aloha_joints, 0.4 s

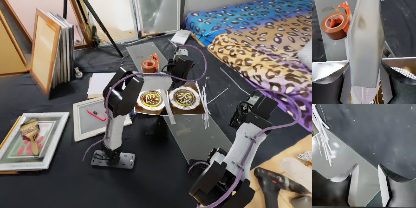R joints -37 42 34 -40 -10 -10, 185 -339 129, 64 -26 -72, -38 -93 0, 33. L joints -42 111 81 10 -47 -11, 474 -28 193, 96 13 -25, 11 -99 -8, 43. Camera -194 10 722, 61 6 -79, 10 -100 0
[-0.725, 1.941, 1.407, 0.168, -0.824, -0.192, 0.50, -0.637, 0.728, 0.602, -0.692, -0.174, -0.183, 0.38]

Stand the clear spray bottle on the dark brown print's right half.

[-0.829, 1.968, 1.427, 0.232, -0.900, -0.226, 0.00, -0.637, 0.728, 0.602, -0.692, -0.174, -0.183, 0.38]
